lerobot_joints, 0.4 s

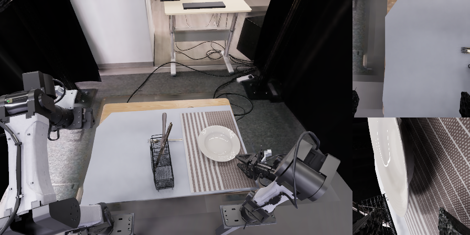R joints -50 89 24 -34 -63 -5, 213 -301 50, 64 62 -45, -38 -25 -89, 53. L joints 13 78 99 -83 7 10, 281 326 321, 48 -1 -88, 1 -100 2, 94. Camera -125 11 815, 63 -4 -78, -8 -100 -1
{"right_j1.pos": -50.3, "right_j2.pos": 88.9, "right_j3.pos": 24.5, "right_j4.pos": -34.2, "right_j5.pos": -63.0, "right_j6.pos": -5.2, "right_grip.pos": 56, "left_j1.pos": 13.1, "left_j2.pos": 77.8, "left_j3.pos": 99.3, "left_j4.pos": -83.2, "left_j5.pos": 7.1, "left_j6.pos": 10.2, "left_grip.pos": 100}

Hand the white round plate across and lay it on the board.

{"right_j1.pos": -35.7, "right_j2.pos": 91.0, "right_j3.pos": 16.4, "right_j4.pos": 10.4, "right_j5.pos": -60.6, "right_j6.pos": 29.6, "right_grip.pos": 37, "left_j1.pos": 13.1, "left_j2.pos": 77.8, "left_j3.pos": 99.3, "left_j4.pos": -83.2, "left_j5.pos": 7.1, "left_j6.pos": 10.2, "left_grip.pos": 100}
